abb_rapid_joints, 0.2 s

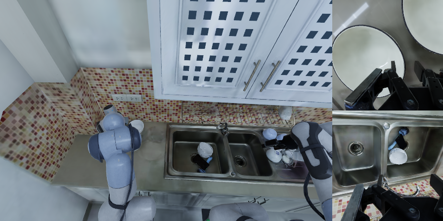R joints 7 -34 -46 -130 0 105 -37, 339 -500 567, 24 33 -91, -8 94 32, 88. L joints 9 29 14 -110 -18 126 68, 544 445 265, -11 -18 -98, 55 81 -21, 41. Camera -105 68 1345, 67 3 -74, 5 -100 0
T_ROB_R: MoveAbsJ [6.6,-34.3,-46.1,-129.6,0.4,105.1,-36.8], vmax, fine, tool0;
T_ROB_R: g_MoveTo 88.0;
T_ROB_L: MoveAbsJ [8.9,28.5,14.3,-109.8,-18.0,126.3,68.1], vmax, fine, tool0;
T_ROB_L: g_MoveTo 40.6;

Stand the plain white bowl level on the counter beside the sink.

T_ROB_L: MoveAbsJ [7.9,22.8,15.4,-110.8,-15.9,122.2,67.3], vmax, fine, tool0;
T_ROB_L: g_MoveTo 39.9;
